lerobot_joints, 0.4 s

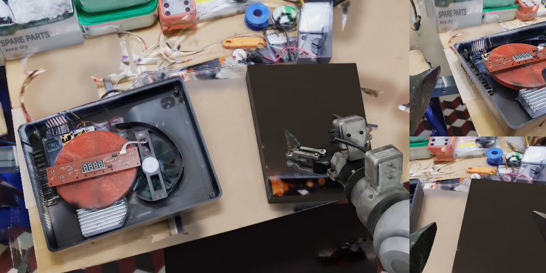R joints -85 38 21 138 61 -31 40, 417 -202 203, 80 15 -57, 17 -99 -2, 88. L joints 120 -74 -62 -123 -28 -6 33, 299 332 185, 92 -27 -28, -28 -96 -1, 88. Camera 106 33 1028, 36 -6 -93, -17 -99 0
{"right_j1.pos": -85.2, "right_j2.pos": 38.3, "right_j3.pos": 20.9, "right_j4.pos": 138.2, "right_j5.pos": 61.0, "right_j6.pos": -31.5, "right_j7.pos": 39.5, "right_grip.pos": 100, "left_j1.pos": 120.2, "left_j2.pos": -74.0, "left_j3.pos": -62.5, "left_j4.pos": -122.9, "left_j5.pos": -27.5, "left_j6.pos": -6.0, "left_j7.pos": 32.6, "left_grip.pos": 100}

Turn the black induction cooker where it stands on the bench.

{"right_j1.pos": -77.9, "right_j2.pos": 36.7, "right_j3.pos": 15.7, "right_j4.pos": 138.6, "right_j5.pos": 64.8, "right_j6.pos": -37.5, "right_j7.pos": 43.8, "right_grip.pos": 100, "left_j1.pos": 118.1, "left_j2.pos": -69.1, "left_j3.pos": -62.8, "left_j4.pos": -126.3, "left_j5.pos": -24.8, "left_j6.pos": 4.0, "left_j7.pos": 29.6, "left_grip.pos": 100}
